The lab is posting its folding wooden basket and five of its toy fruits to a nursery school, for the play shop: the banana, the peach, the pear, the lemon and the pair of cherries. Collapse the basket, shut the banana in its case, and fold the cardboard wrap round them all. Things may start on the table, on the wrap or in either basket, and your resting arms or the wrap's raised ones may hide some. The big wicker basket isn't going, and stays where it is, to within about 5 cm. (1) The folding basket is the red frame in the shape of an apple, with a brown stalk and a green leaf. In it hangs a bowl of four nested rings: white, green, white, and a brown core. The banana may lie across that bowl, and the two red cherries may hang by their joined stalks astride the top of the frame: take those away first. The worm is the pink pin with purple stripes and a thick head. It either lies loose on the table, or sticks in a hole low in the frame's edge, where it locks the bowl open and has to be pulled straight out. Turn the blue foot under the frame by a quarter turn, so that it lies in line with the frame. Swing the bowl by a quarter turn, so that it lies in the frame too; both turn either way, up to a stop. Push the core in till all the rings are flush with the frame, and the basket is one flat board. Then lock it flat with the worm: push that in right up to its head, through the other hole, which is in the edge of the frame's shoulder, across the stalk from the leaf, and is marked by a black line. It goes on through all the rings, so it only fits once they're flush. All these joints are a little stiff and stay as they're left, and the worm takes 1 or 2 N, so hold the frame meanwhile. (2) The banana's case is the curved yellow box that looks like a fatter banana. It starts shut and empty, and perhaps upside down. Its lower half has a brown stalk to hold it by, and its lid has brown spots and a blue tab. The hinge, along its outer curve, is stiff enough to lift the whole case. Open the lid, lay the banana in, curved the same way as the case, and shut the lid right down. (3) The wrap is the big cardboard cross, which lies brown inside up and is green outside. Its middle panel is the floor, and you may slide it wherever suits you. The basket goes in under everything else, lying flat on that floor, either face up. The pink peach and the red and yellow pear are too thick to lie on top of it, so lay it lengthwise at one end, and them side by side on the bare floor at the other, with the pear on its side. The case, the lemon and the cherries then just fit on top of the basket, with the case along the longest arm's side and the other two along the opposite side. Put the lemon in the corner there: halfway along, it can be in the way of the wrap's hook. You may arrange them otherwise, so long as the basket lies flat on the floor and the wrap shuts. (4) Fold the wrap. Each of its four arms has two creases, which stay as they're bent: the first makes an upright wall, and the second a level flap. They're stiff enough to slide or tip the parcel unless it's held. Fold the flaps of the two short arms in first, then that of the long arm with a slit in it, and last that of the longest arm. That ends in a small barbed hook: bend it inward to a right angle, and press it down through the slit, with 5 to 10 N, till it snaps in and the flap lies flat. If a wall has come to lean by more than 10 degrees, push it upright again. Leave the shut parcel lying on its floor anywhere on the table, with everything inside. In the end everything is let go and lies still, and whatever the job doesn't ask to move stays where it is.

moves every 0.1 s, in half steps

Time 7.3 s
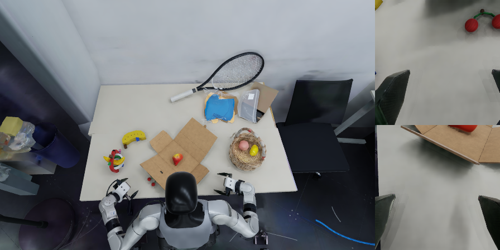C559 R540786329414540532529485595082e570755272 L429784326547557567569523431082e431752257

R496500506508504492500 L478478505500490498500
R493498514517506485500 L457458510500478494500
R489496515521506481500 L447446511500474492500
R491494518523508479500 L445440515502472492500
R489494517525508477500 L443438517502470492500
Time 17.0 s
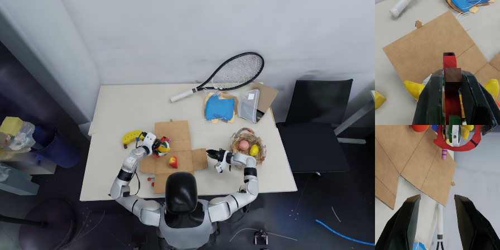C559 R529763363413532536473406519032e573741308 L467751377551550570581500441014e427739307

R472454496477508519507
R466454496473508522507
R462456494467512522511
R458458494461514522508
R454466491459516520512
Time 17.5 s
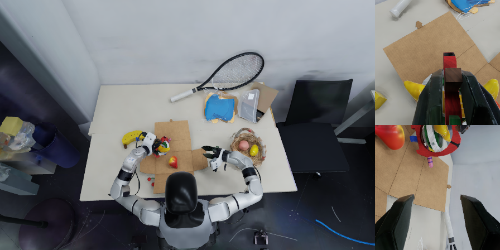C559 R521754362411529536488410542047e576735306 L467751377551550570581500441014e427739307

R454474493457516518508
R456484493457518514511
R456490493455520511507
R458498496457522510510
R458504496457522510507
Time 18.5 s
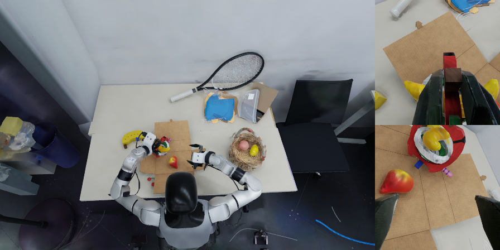C559 R502755359420543542520452586076e574732310 L467751377551550570581500441014e427739307

R470538496460528500506
R472542496460528498500
R474546496462528498500
R476550497462530498500
R478550497464530498500
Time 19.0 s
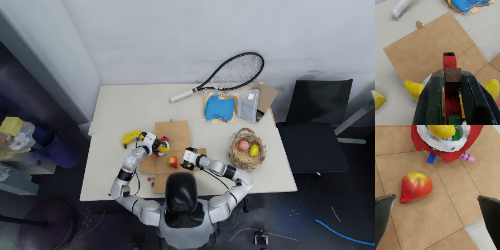C559 R495764358429555543538478590080e567737318 L467751377551550570581500441014e427739307

R482548501468530498500e459540524
R486542501472528496500e463538518
R490530505480524499500
R498516508488516499500
R496510506492512500500
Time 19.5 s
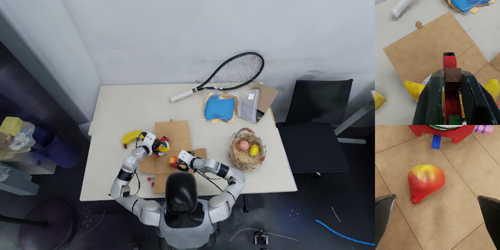C559 R492773357437565543552493585080e560744322 L467751377551550570581500441014e427739307

R494510504492510500500
R492510504490510501500
R492510506492510502500
R492510504492510502500
R492510504492510502500
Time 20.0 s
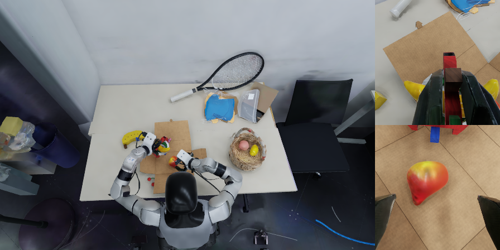C559 R490776357441568543558499582080e557746322 L467751377551550570581500441014e427739307

R492508502492508502500
R494504502496506502500
hold
R498498502
R496496500
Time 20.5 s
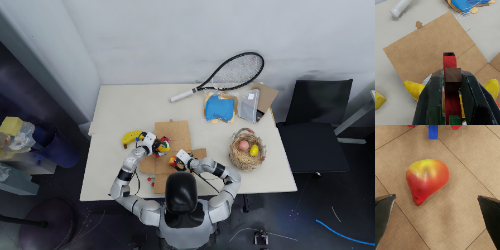C559 R490777357443570543560500580080e556747323 L467751377551550570581500441014e427739307

R496496500
R498496502
R498496502
hold
hold
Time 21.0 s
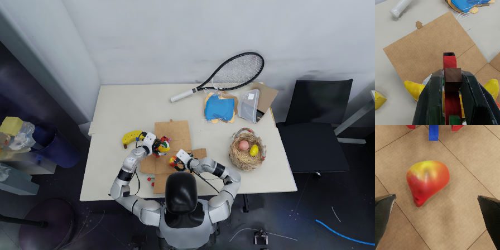C559 R490777357442569543560501580080e555748323 L467751377551550570581500441014e427739307

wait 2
R476518505500502498500
R453534509500504498500
R453552517500504496500
R468558526502504494500
R481550525502502494500
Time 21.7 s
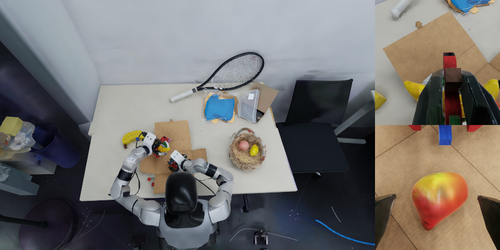C559 R481785359443570543562503578080e548751324 L467751377551550570581500441014e427739307

R485538519
R493518514504500496463
R496506506504500498463
R498500502502498498476
R498500500502498498484
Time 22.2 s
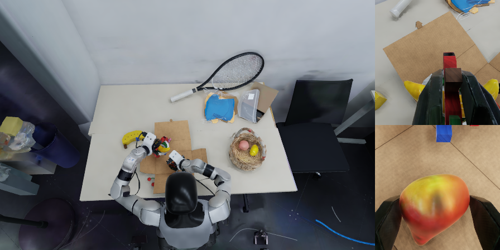C559 R480789361444570544563501578060e546752324 L467751377551550570581500441014e427739307

R498500500502498498485
R498500500502498498485
hold
hold
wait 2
R510478505
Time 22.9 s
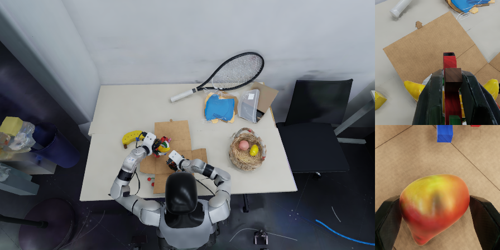C559 R480789361444570544562500578059e546752324 L467751377551550570581500441014e427739307

R519456511
R541460520
R555478527
R560492530
R549494527
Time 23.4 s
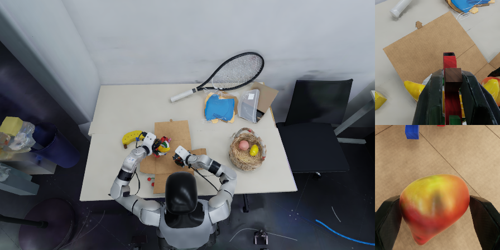C559 R489784366444571543562500579059e552747325 L467751377551550570581500441014e427739307

R543496527
R529498520
R527500516
R525500515
R529500516
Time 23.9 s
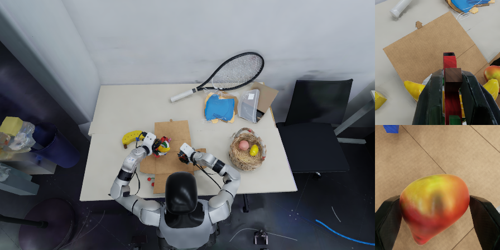C559 R495784369444570543561501579059e556745324 L467751377551550570581500441014e427739307

R525502513
R523502511
R523504511
R523502511
R523502511
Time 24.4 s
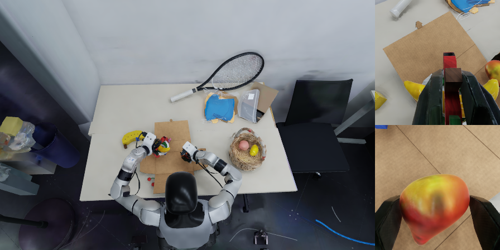C559 R498784371443570543561501579059e557744324 L467751377551550570581500441014e427739307

R518502507
R512502507
R510502505
R510502505
R508502502
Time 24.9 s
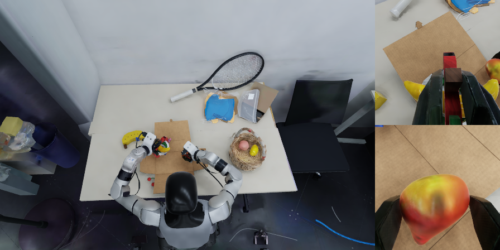C559 R499784372444570543562501579059e558744324 L467751377551550570581500441014e427739307

R508502502
R508500502
R506500504
R504498502
hold
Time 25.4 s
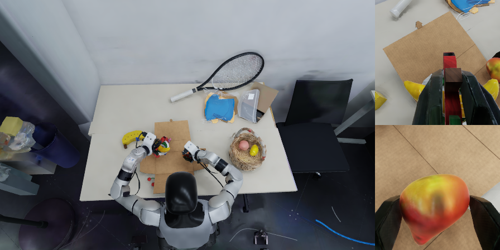C559 R500784372444570544562501578059e558744323 L467751377551550570581500441014e427739307

hold
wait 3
R500512500506502502490
R502524500510508505490
R502524502510506505490
R496514502506502502490
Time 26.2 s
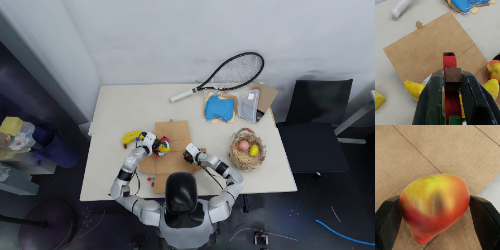C559 R501787372444567548565500576059e559747321 L467751377551550570581500441014e427739307

R494504502504498500514
R496508500500498500512
R498508498498500500508
R498506498
R496506496
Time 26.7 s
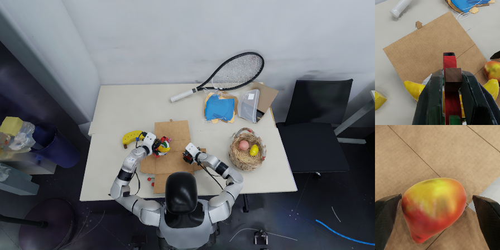C559 R501787373444567549565499576070e559747321 L467751377551550570581500441014e427739307

R496506496
R498506498
R500504498
R506470494
R511436489
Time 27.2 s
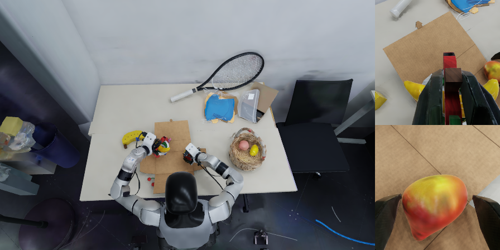C559 R502786372445568549565499576070e559746321 L467751377551550570581500441014e427739307

R499418484502486500500
R487420485506476500500
R477440487506466498500
R471456488506460498500
R466462492506458496500
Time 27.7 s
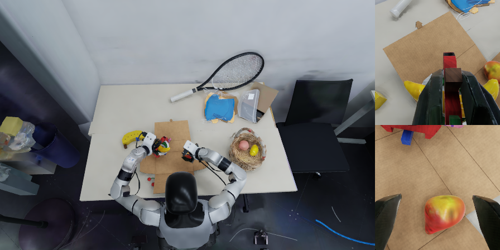C559 R498772368436567537547496588070e560738324 L467751377551550570581500441014e427739307

R468464496508458494500
R460458496508458494490
R454454493508458494490
R448448495508460494485
R444444495510460495490
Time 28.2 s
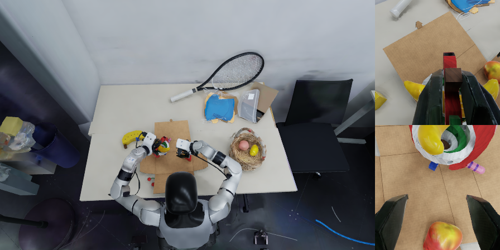C559 R487762366428567518515490598055e553730329 L467751377551550570581500441014e427739307

R436436496511462491490
R430430498511462489494
R458454504507478490500
R489482509504494496500
R507498510
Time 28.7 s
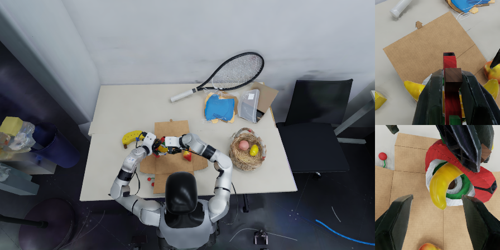C559 R476753365429571507494485599047e543723333 L467751377551550570581500441014e427739307

R502494506
R504494506
R504494506
R502494504
R500496504
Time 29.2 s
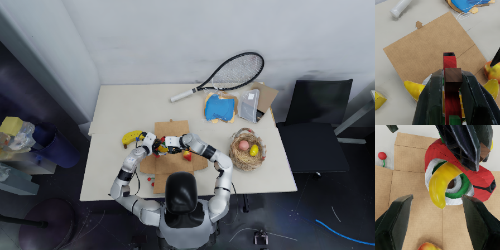C559 R477753365429571507494484599047e543723333 L467751377551550570581500441014e427739307

R500496504
R500496502
hold
hold
R490514501
R480532505500504500500
